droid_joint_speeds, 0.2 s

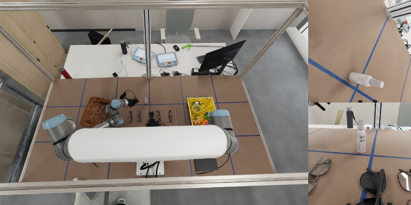R joints 3 -53 71 -40 29 64, 395 -24 14, 88 17 -44, 19 -98 0, 58. L joints -39 -119 -85 -152 -103 -113, 566 117 159, 41 -58 -70, 40 -58 71, 18. Camera -163 -16 1585, 45 -3 -89, -4 -100 1

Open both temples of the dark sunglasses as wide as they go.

[0.00, -0.03, 0.07, -0.04, 0.00, 0.00, 0.80, 0.00, 0.00, 0.00, 0.00, 0.00, 0.00, 0.80]
